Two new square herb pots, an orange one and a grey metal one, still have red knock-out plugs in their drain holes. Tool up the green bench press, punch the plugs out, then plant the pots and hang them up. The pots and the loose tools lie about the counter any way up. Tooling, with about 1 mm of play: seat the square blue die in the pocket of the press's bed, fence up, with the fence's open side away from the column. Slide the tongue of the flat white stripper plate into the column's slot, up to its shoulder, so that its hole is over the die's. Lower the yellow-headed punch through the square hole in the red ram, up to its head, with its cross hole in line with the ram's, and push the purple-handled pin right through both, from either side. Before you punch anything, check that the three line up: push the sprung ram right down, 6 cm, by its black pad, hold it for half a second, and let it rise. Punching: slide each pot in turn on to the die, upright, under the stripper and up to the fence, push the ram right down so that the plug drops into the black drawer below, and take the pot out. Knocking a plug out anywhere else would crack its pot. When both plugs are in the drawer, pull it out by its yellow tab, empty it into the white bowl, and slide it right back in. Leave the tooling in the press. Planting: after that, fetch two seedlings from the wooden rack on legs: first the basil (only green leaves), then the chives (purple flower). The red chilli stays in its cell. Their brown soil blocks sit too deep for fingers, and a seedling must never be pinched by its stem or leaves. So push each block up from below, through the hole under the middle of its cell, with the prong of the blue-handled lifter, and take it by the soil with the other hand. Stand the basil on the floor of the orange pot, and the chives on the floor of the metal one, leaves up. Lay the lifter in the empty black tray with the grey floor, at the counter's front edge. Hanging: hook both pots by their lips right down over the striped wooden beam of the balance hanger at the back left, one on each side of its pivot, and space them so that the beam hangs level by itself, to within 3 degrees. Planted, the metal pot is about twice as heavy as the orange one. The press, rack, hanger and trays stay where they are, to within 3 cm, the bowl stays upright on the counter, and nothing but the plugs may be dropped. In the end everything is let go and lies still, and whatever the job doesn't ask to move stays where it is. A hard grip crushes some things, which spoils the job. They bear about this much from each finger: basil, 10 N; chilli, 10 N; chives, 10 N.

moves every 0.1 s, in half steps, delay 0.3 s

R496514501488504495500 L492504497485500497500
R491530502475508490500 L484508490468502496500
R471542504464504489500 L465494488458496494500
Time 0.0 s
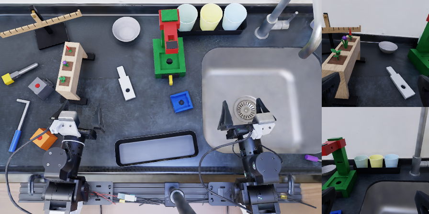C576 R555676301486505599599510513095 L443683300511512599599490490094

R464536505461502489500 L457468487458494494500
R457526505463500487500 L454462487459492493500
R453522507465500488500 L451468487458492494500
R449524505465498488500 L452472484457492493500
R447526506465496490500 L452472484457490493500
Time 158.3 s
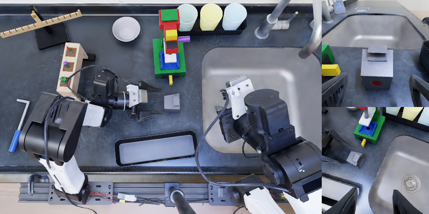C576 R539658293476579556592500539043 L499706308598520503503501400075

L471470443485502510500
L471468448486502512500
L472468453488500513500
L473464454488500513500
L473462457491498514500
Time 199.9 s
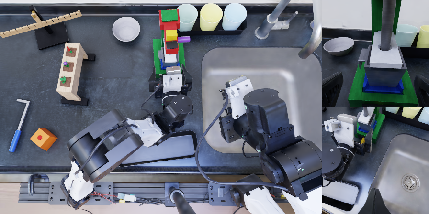C576 R539659293476580555592500540000 L504697336492517598600499509087

hold
hold
L506500516502502499500
L512498532503504497500
L507502544
L498504549502502499500
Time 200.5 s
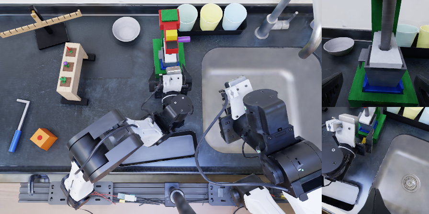C576 R539659293476580555592500540000 L505697336492517598600499509087

L484504548501498502500
L483502544503496500500
L488500529
L490498516
L491494511
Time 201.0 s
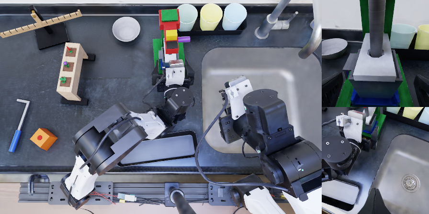C576 R539659293476580555592500540000 L507699342493517598600500507087

L491492511
L491492511
L489492509
L491492508
L495492507
L498494504502500496460
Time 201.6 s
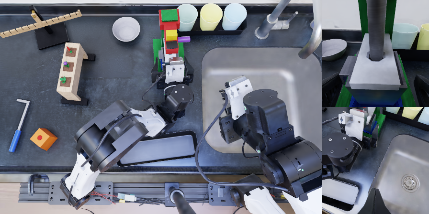C576 R539659293476580555592500540000 L506700344493518598600501507087

L500496503500500497460
L500498500502500499460
L504500499499502498460
L504500499499502498460
L504498499499502498460
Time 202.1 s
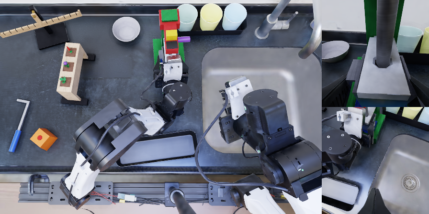C576 R539659293476580555592500540000 L505699345492517598600500508064

L502490493502500496490
L499480487503498495490
L494474478505496493490
L489466472508494491490
L491468463506494489490
L492468454506494489490
L492468451505492490490
L492468448506492492490
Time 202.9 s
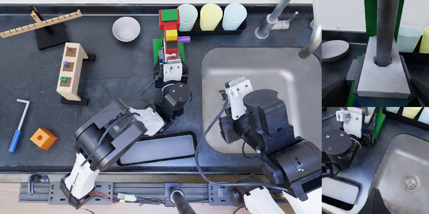C576 R539659293477580555592500540000 L505699344492516598600499508064

L492468448506492492490
L492470448505494493490
L492474448503494495490
L492478448502494496490
L494482450502496499490
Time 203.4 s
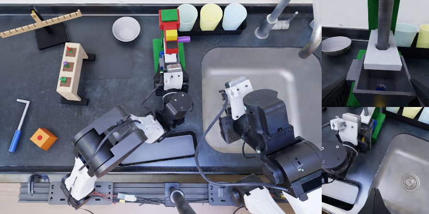C576 R539659293477580555592500540000 L505699338492517598600498508064

L493484456500496500490
L492486460500494503490
L488482468501492502490
L484482469501492502490
L481480469501492502490
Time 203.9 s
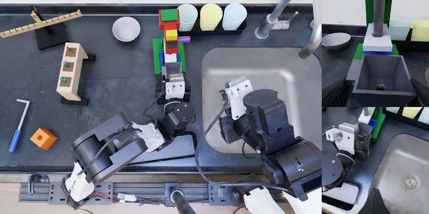C576 R539659293477580555592500540000 L507700331495517598600498506064

L482480468501492502490
L484478466501492502490
L482476473503492500490
L479476479503490500490
L477476486503490500490
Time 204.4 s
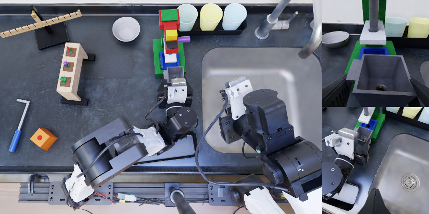C576 R539659293477580555592500540000 L509700327496518598600500504064

L477476486503490500490
L477476486504490499490
L477476486503490497490
L482478489503490497490
L489486494502494499490
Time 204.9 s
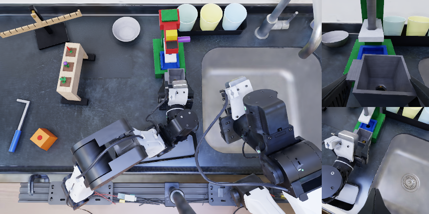C576 R539659293477580555592500540000 L509700326497519598600501503064

L492498497
L496506498
L499506498
hold
hold
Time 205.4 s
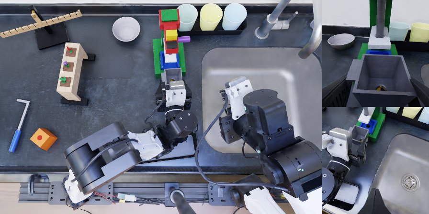C576 R539659293477580555592500540000 L507696325493517598600499508064

hold
L482482497500508500490
L461464494501514502490
L437456488498518504490
L432454492495518507490
L435466495495518510490
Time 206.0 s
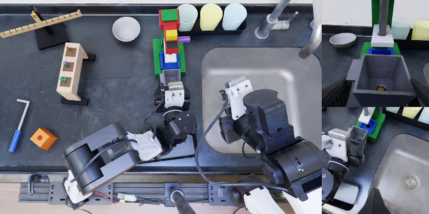C576 R539659293477580555592500540000 L505696323493518598600500507064

L437478491492518512490
L439486487489520515490
L440484486489520515490
L440478486491520511490
L440482486491520511490
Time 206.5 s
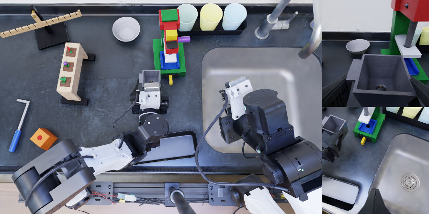C576 R539659293477580555592500540000 L489688320498519598600502502064

L449490486488520510490
L450490485489522509490
L450488482488524508490
L463496485489522509490
L465474488492524507490
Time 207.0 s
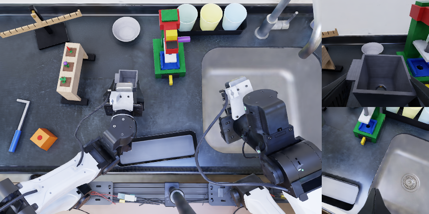C576 R539659293477580555592500540000 L473680316502521598600503498064

L465458490495526504490
L450444488498526501490
L450428485504526499490
L463426485504530499490
L471428482506532500490
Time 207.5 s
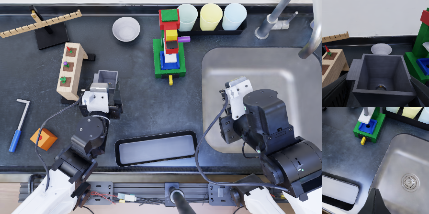C576 R539659293477580555592500540000 L458674313505523597600502494064

L477432483507532502490
L480432483507534502490
L484430485508534503490
L483426486511534504490
L485424486512536505490
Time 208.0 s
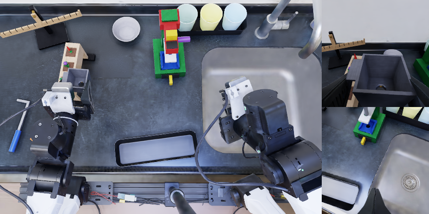C576 R539659293477580555592500540000 L440664310507522597600498493064

L483424486511536506490
L477422486512536508490
L471426485509536508490
L465430488511532509490
L464432492511530509490
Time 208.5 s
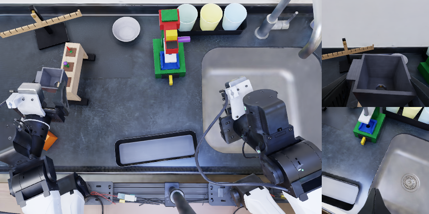C576 R539659293477580555592500540000 L429655307510520598600498491064

L471440494512528511490
L463454506513524515490
L453466517517520520490
L443470523518514524490
L446486529518514524490
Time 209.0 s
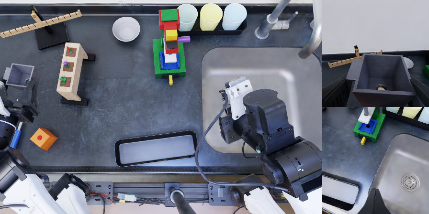C576 R539659293477580555592500540000 L415647306513518597599499487064

L452504533517514522490
L461518534516516521490
L473518526514516517490
L471530528512516514490
L467532532512516514490
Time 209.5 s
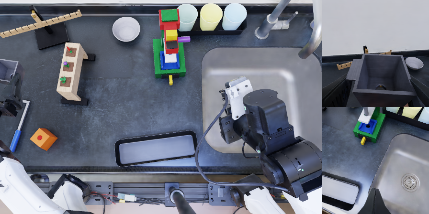C576 R539659293477580555592500540000 L403651311513517598599501486064

L461540537510516512490
L455542539510516512490
L452536542513516515490
L450528543514516517490
L450526543516518518490
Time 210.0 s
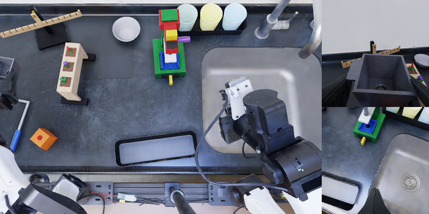C576 R539659293477580555592500540000 L394661317515517597599501485064

L453520543516518518490
L453522543516518518490
L468512533514516517490
L468520533513518515490
L466526534513518515490
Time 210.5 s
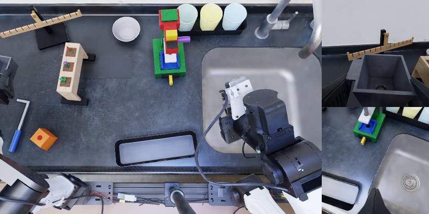C576 R539659293477580555592500540000 L384675324516518597599498484064

L459540541510518512490
L471532531511516509490
L472532532511518509490
L469534535512518511490
L459546541511518509490
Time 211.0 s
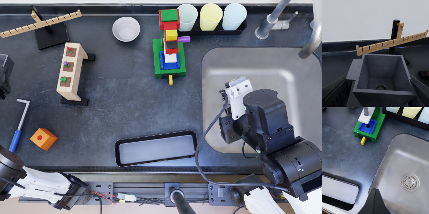C576 R539659293477580555592500540000 L375686331517519597598498483064

L474538531509518508490
L477542531509518508490
L477540531511518509490
L472546532511518509490
L484540524509516508490
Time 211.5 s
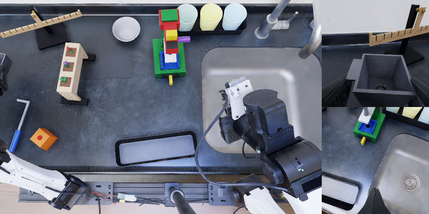C576 R539659293477580555592500540000 L367695336518519596598497482064

L493536517509516508490
L498530513509516508490
L498530513509516508490
L504522507509514508490
L507520505510514505490
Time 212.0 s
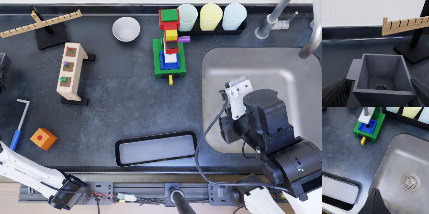C576 R539659293477580555592500540000 L362703340519519596598497481064

L510518502510514505490
L510524502508512503490
L510522502507512502490
L511524501507512502490
L511526501506512500490
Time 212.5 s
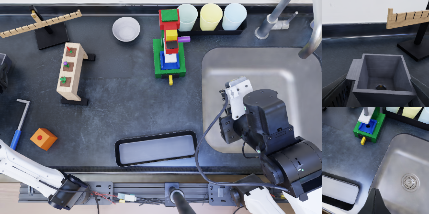C576 R539659293477580555592500540000 L360706341519519596598498481064

L511530501504512499490
L511526501504512499490
L511520501506512500490
L510514502507512502490
L510512502507512502490
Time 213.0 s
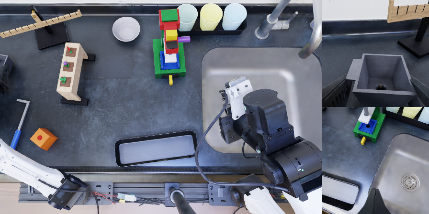C576 R539659293477580555592500540000 L360709341519519596598498481064

L511514501506510500490
L511514501506512500490
L511510501506510500490
L508500501504510502490
L506498500503506500490
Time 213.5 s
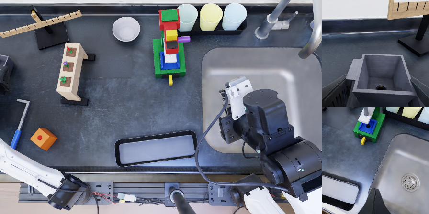C576 R539659293477580555592500540000 L360710341519519596598498481064

L504498502
hold
hold
L500500500500500500526
L499500498498498501526
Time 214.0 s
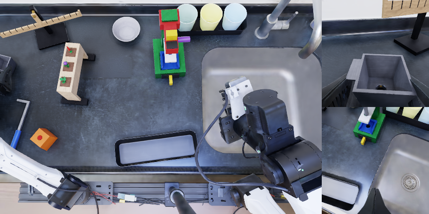C576 R539659293477580555592500540000 L362711341524516596597499476064

L497500500498498501523
hold
hold
hold
hold
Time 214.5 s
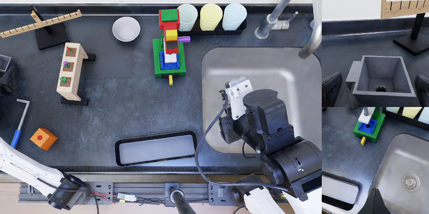C576 R539659293477580555592500540000 L362710341524516596597500476089

hold
hold
hold
hold
hold
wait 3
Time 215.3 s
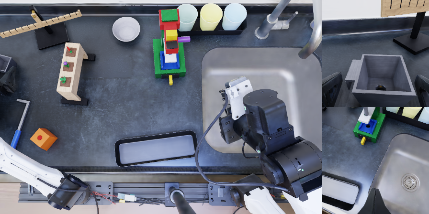C576 R539659293477580555592500540000 L362711341524517596597499476089

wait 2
L502484477502502499500
L503474458502504499500
L500470439499502496500
L492466427499500493500
L489472433494488484500
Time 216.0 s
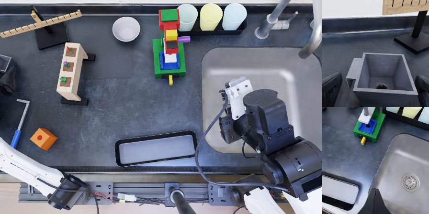C576 R539659293477580555592500540000 L362711341523517596597498477089

L496482443489480472500
L512484453486476462500
L511482458485472458500
L510480457482468455500
L509478455481464453500
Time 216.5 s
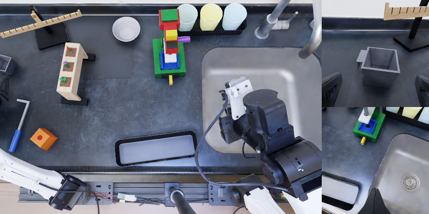C576 R539659293477580555592500540000 L361707331518520596598492484089

L512482453479462452500
L515484450480462449500
L515488450478462447500
L516492449478462447500
L518492447478460447500
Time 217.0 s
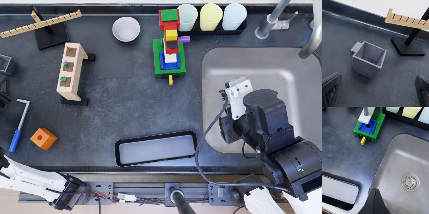C576 R539659293477580555592500540000 L365701324506527596595469502089

L521496448477460446500
L522496446477460446500
L525498446477460446500
L524488448477460449500
L519480452477460449500
